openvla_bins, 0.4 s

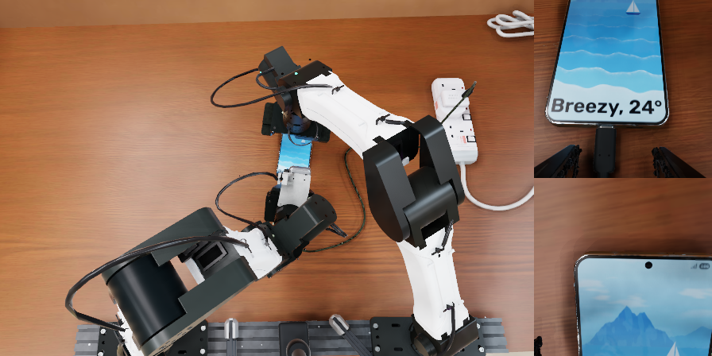R 64 -103 821, 4 16 99, 99 14 -6, 88. L 58 19 792, 13 -54 83, 99 13 -7, 35. Camera 770, -2 -33 -94

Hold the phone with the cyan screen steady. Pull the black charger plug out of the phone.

128 128 128 128 128 128 255 128 128 128 128 128 128 102
